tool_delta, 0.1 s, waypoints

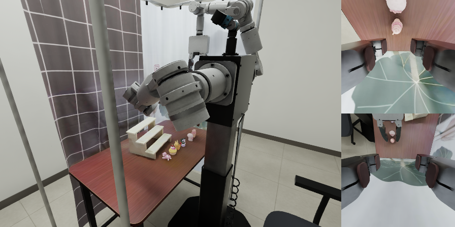R 208 160 1343, -2 100 -3, -80 0 60, 101. L 186 527 1224, 30 85 43, -81 -1 59, 73. Camera 651, 0 34 94, 100 0 0

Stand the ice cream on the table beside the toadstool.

done
